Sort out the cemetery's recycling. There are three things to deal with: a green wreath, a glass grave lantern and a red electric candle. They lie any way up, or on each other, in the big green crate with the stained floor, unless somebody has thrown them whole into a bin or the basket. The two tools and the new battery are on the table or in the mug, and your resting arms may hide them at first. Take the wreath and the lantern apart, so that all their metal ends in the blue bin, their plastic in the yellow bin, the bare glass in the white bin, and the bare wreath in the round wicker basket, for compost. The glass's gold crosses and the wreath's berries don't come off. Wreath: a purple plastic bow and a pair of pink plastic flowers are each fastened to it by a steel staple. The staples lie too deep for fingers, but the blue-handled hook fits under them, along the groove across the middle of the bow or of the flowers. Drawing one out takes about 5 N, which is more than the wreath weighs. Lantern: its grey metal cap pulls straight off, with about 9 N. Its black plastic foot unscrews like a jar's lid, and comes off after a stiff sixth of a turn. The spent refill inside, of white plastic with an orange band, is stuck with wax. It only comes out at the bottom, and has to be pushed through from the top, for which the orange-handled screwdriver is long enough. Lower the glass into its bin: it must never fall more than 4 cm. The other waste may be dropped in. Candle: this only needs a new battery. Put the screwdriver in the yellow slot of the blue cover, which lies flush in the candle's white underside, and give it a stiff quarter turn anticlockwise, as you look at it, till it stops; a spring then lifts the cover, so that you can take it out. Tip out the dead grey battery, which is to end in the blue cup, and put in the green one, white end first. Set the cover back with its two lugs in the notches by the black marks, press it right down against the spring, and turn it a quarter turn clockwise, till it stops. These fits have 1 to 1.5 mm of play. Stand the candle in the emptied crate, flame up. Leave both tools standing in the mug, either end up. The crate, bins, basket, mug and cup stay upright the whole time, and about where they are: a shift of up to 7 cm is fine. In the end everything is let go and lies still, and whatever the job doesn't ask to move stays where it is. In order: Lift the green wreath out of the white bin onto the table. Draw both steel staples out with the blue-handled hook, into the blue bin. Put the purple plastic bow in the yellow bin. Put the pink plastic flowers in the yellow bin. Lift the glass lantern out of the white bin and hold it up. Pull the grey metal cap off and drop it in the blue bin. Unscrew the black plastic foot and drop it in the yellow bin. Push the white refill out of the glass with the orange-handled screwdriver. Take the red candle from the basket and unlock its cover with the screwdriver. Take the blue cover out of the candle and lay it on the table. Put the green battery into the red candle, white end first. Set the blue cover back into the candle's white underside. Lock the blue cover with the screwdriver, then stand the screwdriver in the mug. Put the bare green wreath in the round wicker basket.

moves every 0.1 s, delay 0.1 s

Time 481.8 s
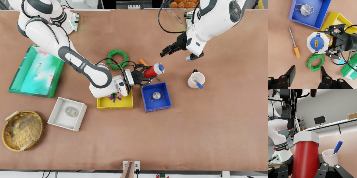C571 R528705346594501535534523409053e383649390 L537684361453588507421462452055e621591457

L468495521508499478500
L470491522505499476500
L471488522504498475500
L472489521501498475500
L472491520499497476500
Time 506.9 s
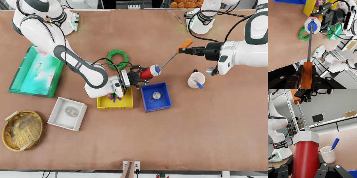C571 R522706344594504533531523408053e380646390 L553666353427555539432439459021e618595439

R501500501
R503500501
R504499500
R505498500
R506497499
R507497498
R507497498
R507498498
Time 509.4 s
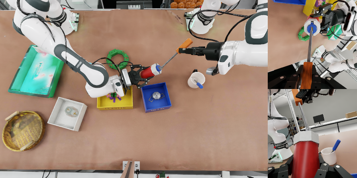C571 R524704345594503534532523408053e381645390 L553665353426555539432439459021e618595439

R502502497
R502502497
R501501498
hold
hold
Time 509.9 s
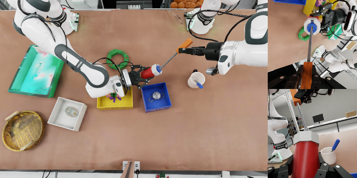C571 R524705344594504533532523408053e381645390 L553666353426555539432439459021e618595439

R502500499
R503499499
R505498499
R506497499
R506497499
R505498498
R505499497
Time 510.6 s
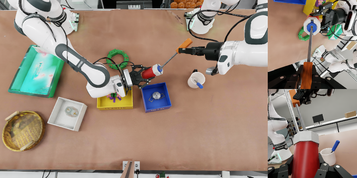C571 R525704344594504533531523408053e382646390 L553666353426555539432439459021e618595439

R505499496
R505499495
R505500495
R504499496
R504498497
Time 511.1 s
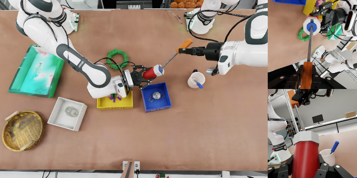C571 R527703343594503533531524408053e383647390 L553666353426555539432439459021e618595439

R503497499499498499490
R503497500498497499490
R503497500496495498490
R504496501494493496490
R505496501491490494490
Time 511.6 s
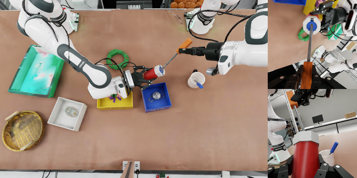C571 R528703342594503533532522408053e385648390 L553666353426555539432439459021e618595439

R505496500488487493490
R506497500487486491490
R507497499486486491490
R506498499489489492490 L500502499
R506498501492493494490 L500502499
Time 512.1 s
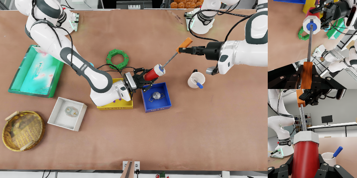C571 R528702341589502545545509411053e389655390 L553665354426555539432438459021e618595439

R505498502495496496490 L500502499
R503497504496497497490 L500502499
R501497505497497498490 L499502499
R501497505497497498490 L499502499
R501497506497497499490 L499502499
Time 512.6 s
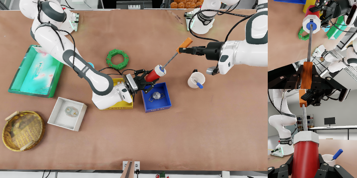C571 R529702340588501547547505412053e392660390 L553665354426555539433439459021e618595439

R501497506497497499490 L499502499
R501497506497497499490 L498503499
R501497506497497499490 L498503499
R501497506497497498490 L498504499495506498490
R501497506498497498490 L499504499490512496490
R501497506498497498490 L500505499486519493490
R501497506498497499490 L500505498484522492490
R501497505498497499490 L500505497483524491490
R500498505498498499490 L501507495483524491490
R500499505498498499490 L501507494483524491490
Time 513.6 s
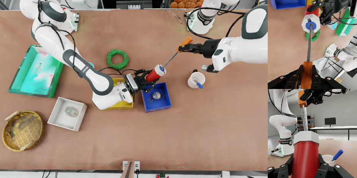C571 R530702340588501547547504412053e392660390 L553665355439566543422439483021e616595439

R500499505498498499490 L502507494484524492490
R500499506498498499490 L502507493484524492490
R500499506498497499490 L502507493484525492490
R500499506498497499490 L502506493484525492490
R500499506498497499490 L502506492484524492490
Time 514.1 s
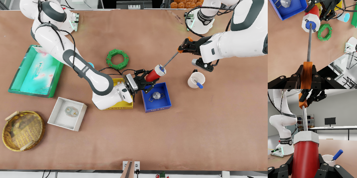C571 R529702340588501547547504412053e392660390 L554666355458580542417447517021e613596439

R500499505498498499490 L501506491483524492490
R500499505498498499490 L501506491483524492490
R501498505498498499490 L501505491483524492490
R501497505498498499490 L501503491483523493490
R501495505498498498490 L502502492482523494490
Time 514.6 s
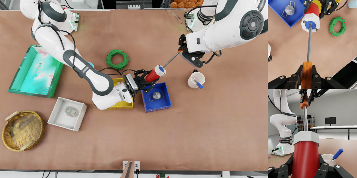C571 R529703340588502548548504412053e392661390 L554667354479591535421463549021e611596440

R502495506498498498490 L502502492482523494490
R502495507499498498490 L502502493483523494490
R502496508499498499490 L503503494483523495490
R502497508499497499490 L503504495483523495490
R502497508499497499490 L503504496483523496490
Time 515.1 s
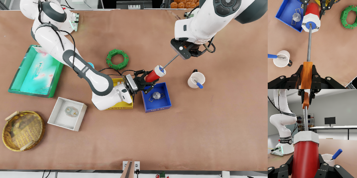C571 R529702339588502547547503412053e392661390 L555667353497598520436483575021e612594444

R502497509499497499490 L502504496483523496490
R502497510499497499490 L502503496484524496490
R502497510499497499490 L502503497484524496490
R502497510499497499490 L501503497484524495490
R502497510499497499490 L501503498488517498490
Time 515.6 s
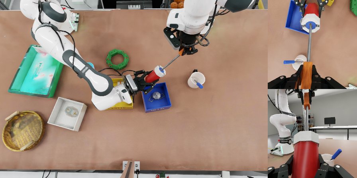C571 R529702339588502547547503412053e392661390 L555667351509600499458505591021e619593449

R502497510499497499490 L501503499493511500490
R502497510499497499490 L501503498496507501490
R502497509 L501503497498506501490
R501496507 L500502496498505500490
R501496506 L500502495498505500490
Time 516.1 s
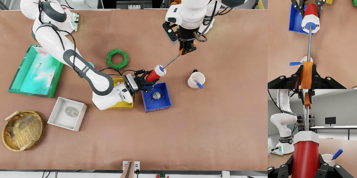C571 R529702340588502548548503412053e392661390 L556667352510599492466511594021e623592451

R500496506 L499502495498504500490
R500496506 L499502495498504500490
R501496505 L499502496500501502490
R502496504 L499503497503497503490
R503496502 L499502498505494504490
R504496501 L499502499507492505490
R503496501 L501498500506493504490
R503496500 L502494500505494503490
R501497499 L503491501503496502490
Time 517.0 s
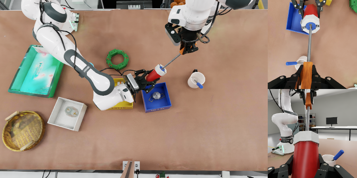C571 R530702340587502549549501413053e393662390 L557667353507600497461505592021e623592451

R500498498 L505488502502497502490
R499499498 L508483503502498502490
R498501498 L512480505502498502490
R498502498 L512480505
R497504497 L513480505
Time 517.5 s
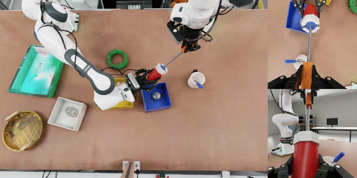C571 R531700341587501550550500413053e394662390 L558664354507600499460504591021e625592451

R496505496 L513481504
R496506496 L513482504
R496505496 L513483503
R496505496 L513484503
R496505496 L514484502
